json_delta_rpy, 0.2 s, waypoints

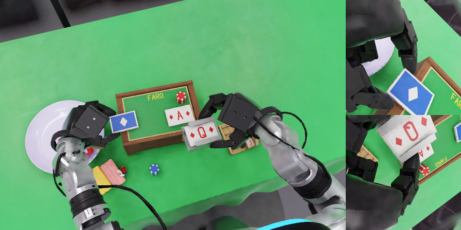R 261 -90 168, 1 71 -70, 100 -4 -2, 53, tips 12 47 133, 11 111 128, -32 41 64. L 375 103 94, -5 -77 -64, -100 7 0, 44, tips 3 -58 124, 3 -111 133, -39 -44 57. Camera 72 59 771, 38 -13 -92, -34 -94 0

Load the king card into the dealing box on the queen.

{"right": {"position": {"x": -1.6, "y": 13.5, "z": 6.1}, "rotation": {"roll": 5.9, "pitch": 7.4, "yaw": 4.4}, "grip": 0.37, "thumb": {"thumb_x": 0.1, "thumb_y": 0.3, "thumb_z": 0.0}, "index": {"index_x": -0.1, "index_y": 0.4, "index_z": 0.0}}, "left": {"position": {"x": -4.3, "y": -0.6, "z": 33.0}, "rotation": {"roll": 1.6, "pitch": -3.8, "yaw": -2.3}, "grip": 0.34, "index": {"index_x": -0.1, "index_y": -0.4, "index_z": 0.1}}}
